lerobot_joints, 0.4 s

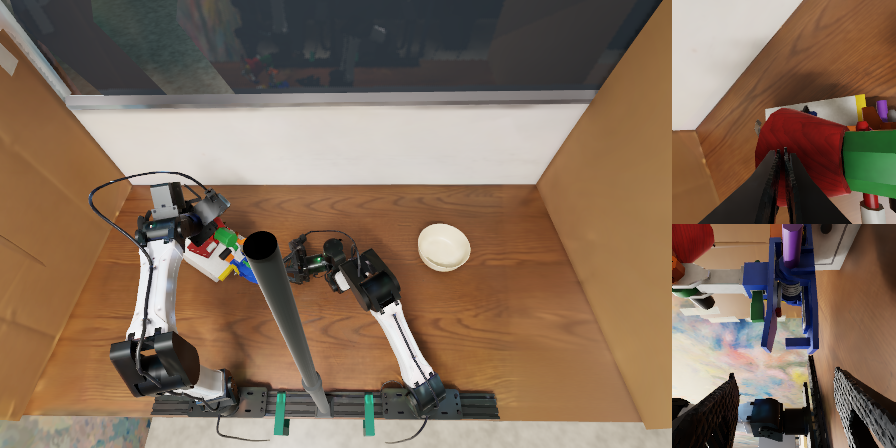R joints 31 146 76 76 -74 93, 346 148 92, -26 97 2, 2 3 -100, 65. L joints 12 88 86 -48 7 55, 409 320 281, 65 2 -76, -53 -70 -48, 2. Camera -91 -44 1017, 55 2 -83, 1 -100 -1
{"right_j1.pos": 31.0, "right_j2.pos": 146.2, "right_j3.pos": 75.8, "right_j4.pos": 76.1, "right_j5.pos": -73.6, "right_j6.pos": 93.4, "right_grip.pos": 67, "left_j1.pos": 12.3, "left_j2.pos": 87.8, "left_j3.pos": 86.5, "left_j4.pos": -48.0, "left_j5.pos": 7.2, "left_j6.pos": 55.2, "left_grip.pos": 2}

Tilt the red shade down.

{"right_j1.pos": 31.0, "right_j2.pos": 146.2, "right_j3.pos": 75.8, "right_j4.pos": 76.1, "right_j5.pos": -73.6, "right_j6.pos": 93.4, "right_grip.pos": 67, "left_j1.pos": 14.6, "left_j2.pos": 90.5, "left_j3.pos": 83.4, "left_j4.pos": -43.7, "left_j5.pos": 9.2, "left_j6.pos": 56.8, "left_grip.pos": 2}
